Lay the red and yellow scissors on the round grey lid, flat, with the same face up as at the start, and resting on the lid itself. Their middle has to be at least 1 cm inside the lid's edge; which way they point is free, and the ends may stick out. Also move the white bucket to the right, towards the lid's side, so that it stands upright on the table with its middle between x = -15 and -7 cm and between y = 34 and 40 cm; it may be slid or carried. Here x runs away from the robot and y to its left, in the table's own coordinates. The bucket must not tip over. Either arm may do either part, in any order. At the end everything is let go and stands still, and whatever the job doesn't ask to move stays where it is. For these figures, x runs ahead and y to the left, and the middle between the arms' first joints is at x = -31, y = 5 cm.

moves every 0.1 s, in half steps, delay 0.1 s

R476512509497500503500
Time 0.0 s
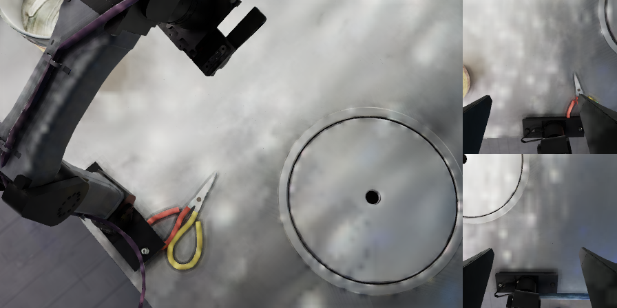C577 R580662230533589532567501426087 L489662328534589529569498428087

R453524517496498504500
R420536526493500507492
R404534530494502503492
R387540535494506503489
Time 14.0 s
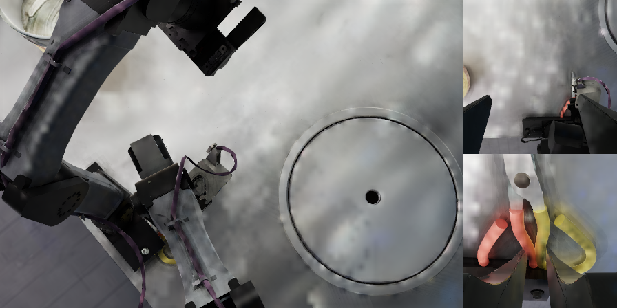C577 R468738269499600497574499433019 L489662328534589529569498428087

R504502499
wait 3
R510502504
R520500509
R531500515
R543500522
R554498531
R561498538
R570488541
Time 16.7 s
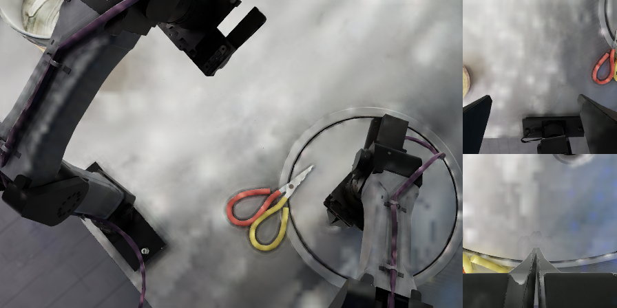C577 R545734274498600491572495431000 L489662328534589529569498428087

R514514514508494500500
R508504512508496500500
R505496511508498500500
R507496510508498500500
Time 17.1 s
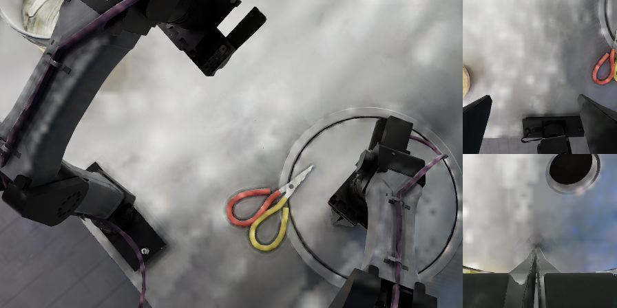C577 R547738275498600492574496432000 L489662328534589529569498428087

R505496511508498500500
R505496511508498500500
R505496511508498500500
R505496511508498500500
R505496511508498500500
R505496511508498500500
R505496511508498500500
R505496511508500500500
R505496511508500500500
R505496511508500500500
R498478510508500500500
R490458510508500500500
R466440510508500500514
R443420516510502499513
R412428529517506498538
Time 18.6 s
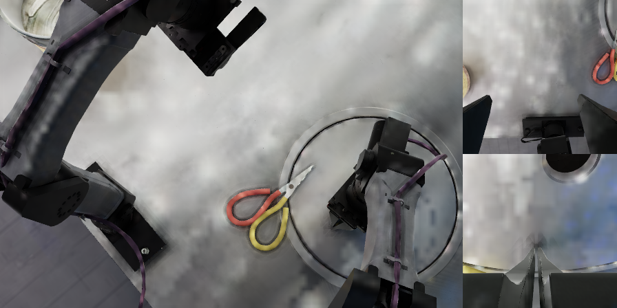C577 R545737273496599487574494433007 L489662328534589529569498428087

R392438537524508496528
R383456531523512498521
R382470521518516499506
R395476520517518500500
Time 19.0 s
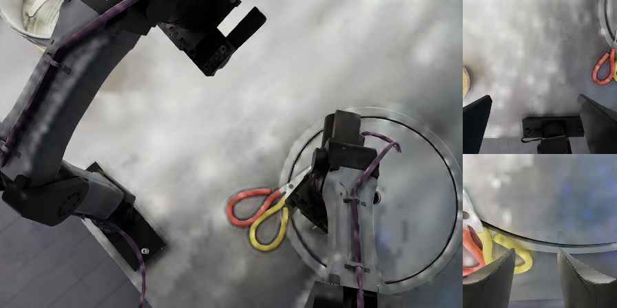C577 R528734274499599488575493434044 L489662328534589529569498428087

R408472522517518500500
R429466524518516502500
R444466523518514502500
R466464522517510503500
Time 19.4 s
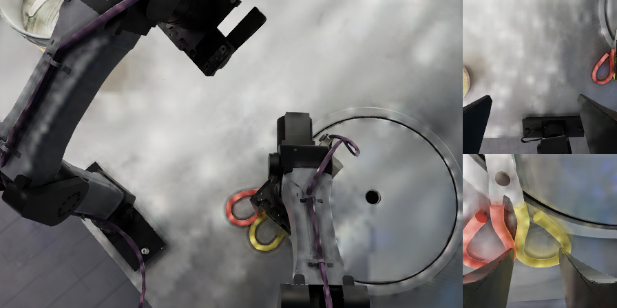C577 R515735274500599488571492430045 L489662328534589529569498428087

R478464521517508503500
R484464521517506503500
R487464521517504503500
R487464521517502503500
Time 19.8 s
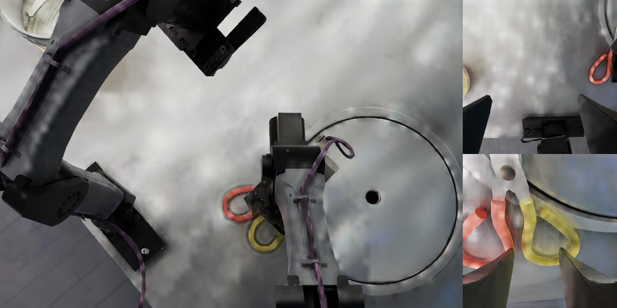C577 R513736274500599488569491428045 L489662328534589529569498428087

R487464521517502503500
R488466517514500503500
R491476511510500504500
R493488507504500504500
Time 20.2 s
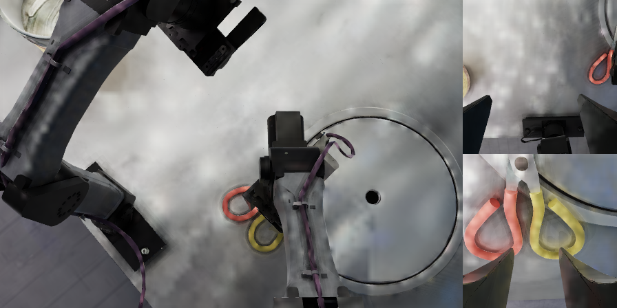C577 R512732276500600493569495427045 L489662328534589529569498428087

R494496503
R497498503
hold
hold
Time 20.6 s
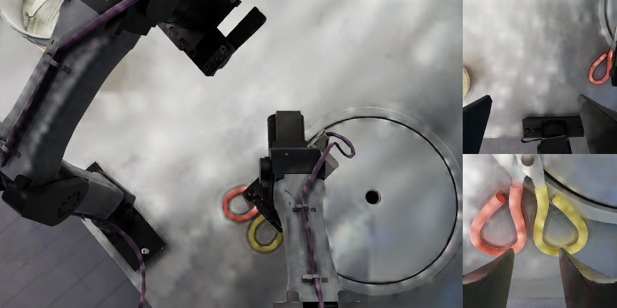C577 R512731276498600495569497427045 L489662328534589529569498428087

hold
hold
R494506503501500499510
R487512504501500499510
R489520503500500500506
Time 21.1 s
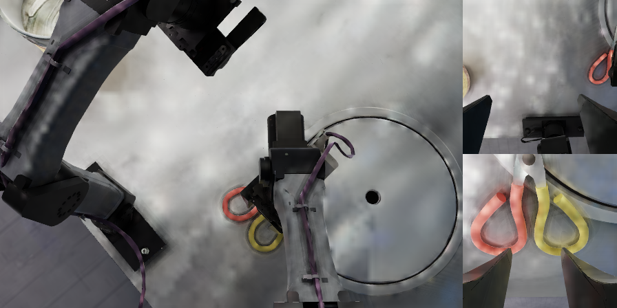C577 R511731276498600495569498427050 L489662328534589529569498428087

R493528496
R499534493
R499540487493502498500
R500542486492502500500
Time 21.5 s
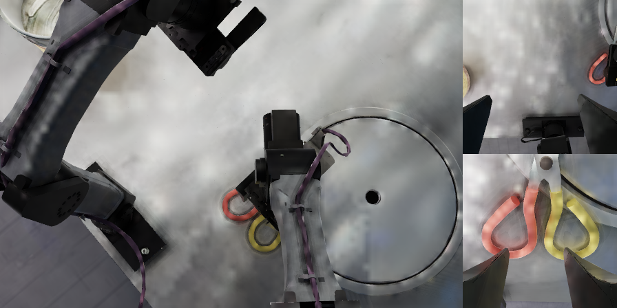C577 R510732279498600499569501427055 L489662328534589529569498428087

R499544484490500498500
R499544484490500498500
R500544483487500498500
R500538480487500498500
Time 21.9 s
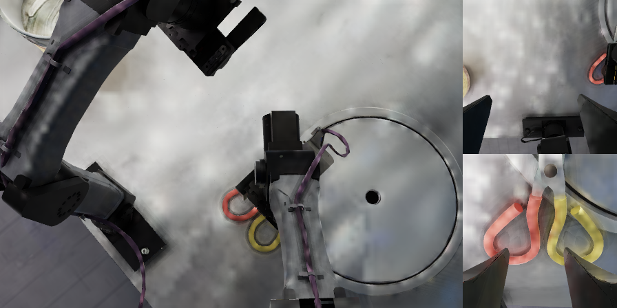C577 R510734280498600501569502427055 L489662328534589529569498428087

R499536482489500500500
R500530483490500498500
R500530483490500498500
R499530482490500498500
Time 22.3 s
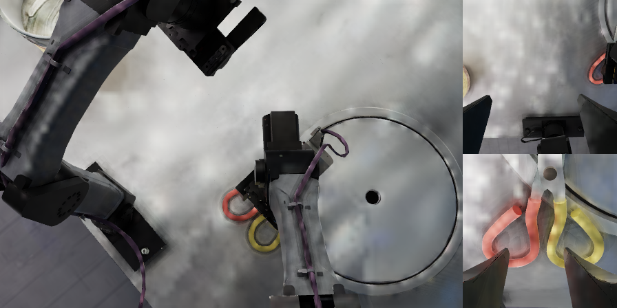C577 R510735279498600500569501427055 L489662328534589529569498428087

R500526483490500498500
R500516489
R500506497
hold
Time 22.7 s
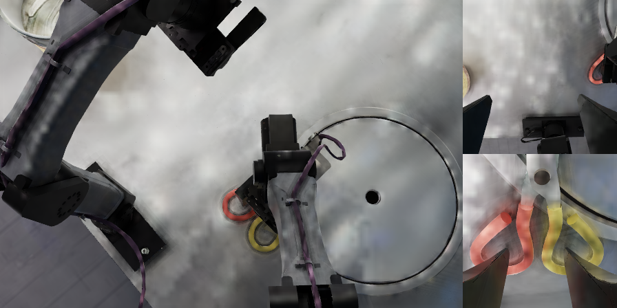C577 R510738277498600496569498427055 L489662328534589529569498428087

hold
R501502499500500500460
R501502499500500500460
R501502499499500499462
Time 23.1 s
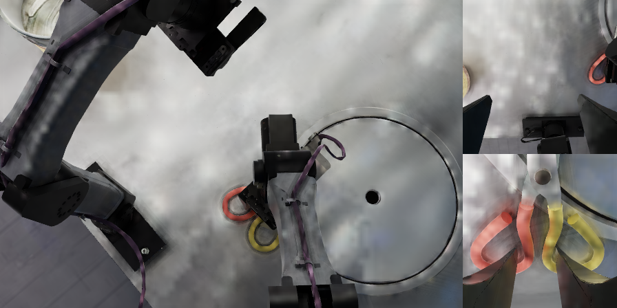C577 R509738277498600496569499427028 L489662328534589529569498428087

R503502497499500499481
R503502497499500499482
R503502497499500499482
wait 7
R506490500
R511480500
R525470503
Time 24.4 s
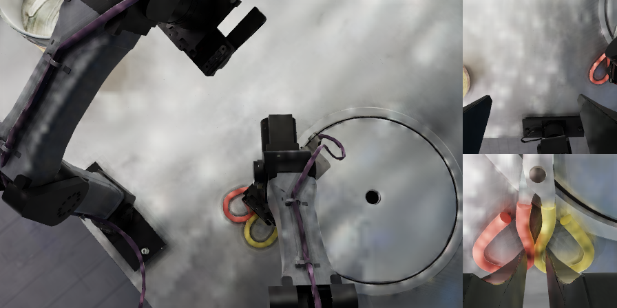C577 R509738277498600495569498427018 L489662328534589529569498428087

R538460511
R559460521508500500490
R576460530513498502490
R590462533516496502490
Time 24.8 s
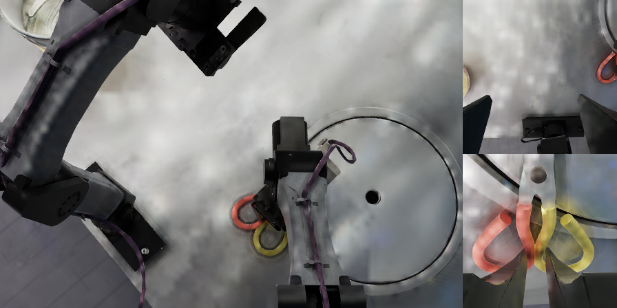C577 R514737274499599490568493427018 L489662328534589529569498428087

R595466531516494502490
R597468529514494503490
R594470529513492502490
R586478529513492502490
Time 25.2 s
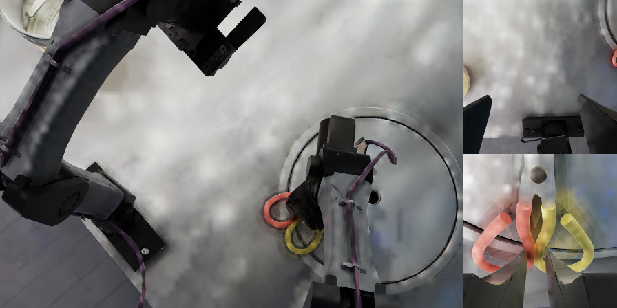C577 R531736275498600491566494425018 L489662328534589529569498428087

R576484527513490502490
R560490526511492500490
R550494527511492500490
R539494526511494500490
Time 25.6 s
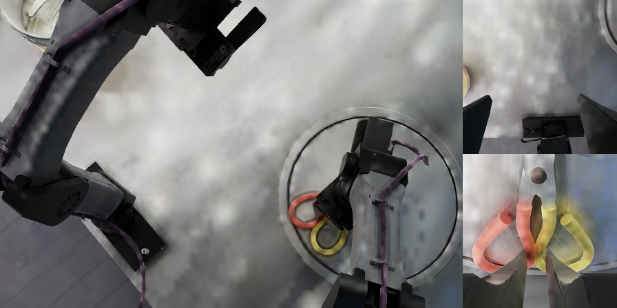C577 R541737275498600491567495426018 L489662328534589529569498428087

R532498525511494500490
R526498522510496499490
R521498522508496500490
R521498522508498500490
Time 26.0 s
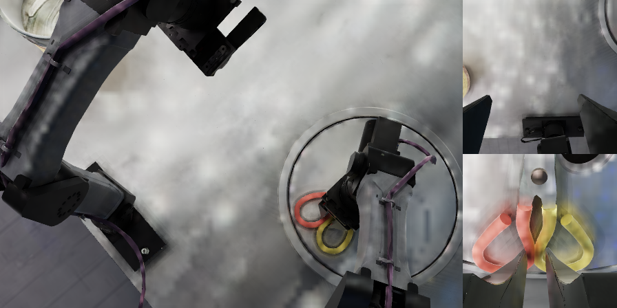C577 R543737275497600492568496427018 L489662328534589529569498428087

R521498522508498500490
R519498520508498500490
R519498520508498500490
R519498520508498500490
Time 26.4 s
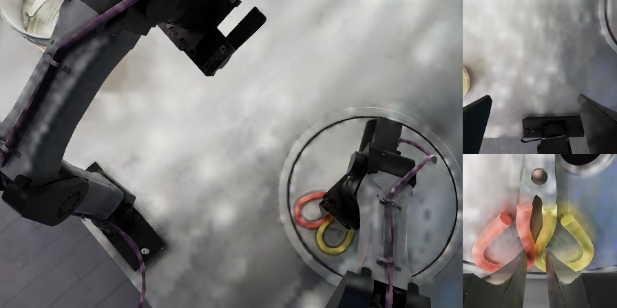C577 R543737275497600492569496427018 L489662328534589529569498428087

R514498517507500499490
R510498516507500499490
R508498514
R505498511
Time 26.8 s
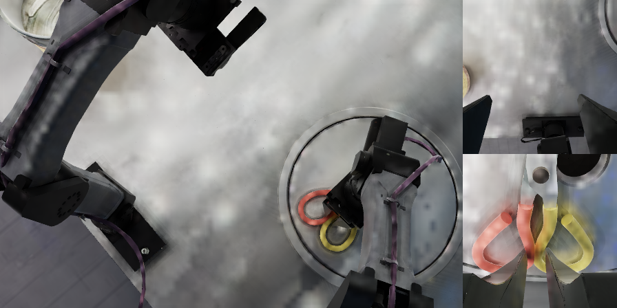C577 R545737277498600494569497427018 L489662328534589529569498428087

R501498507
hold
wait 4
R499498501501500501526
R499498501501500501526
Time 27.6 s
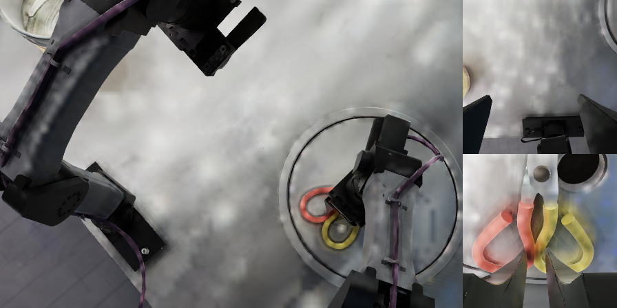C577 R546737278498600495569498427020 L489662328534589529569498428087

R497498500500500500521
R493498493
R493498493
R496498493
R496498493
R497484494
R497470494
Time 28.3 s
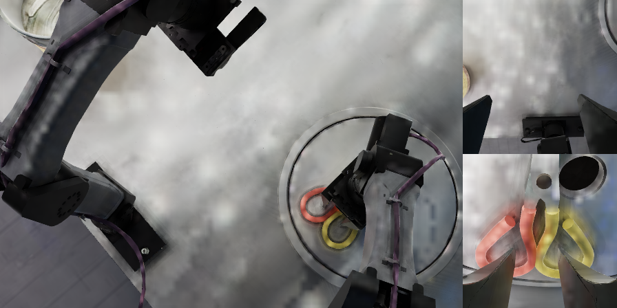C577 R546737278498600496569499427042 L489662328534589529569498428087

R501444501
R507420510507500499500
R521398505511500497500
R533382491513500496500
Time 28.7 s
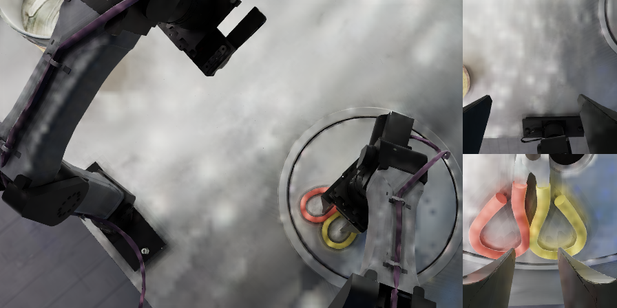C577 R545732275496599490569495427042 L489662328534589529569498428087

R552378476516500496500
R564382469520498495500
R562400466517496495500
R553414466514494495500
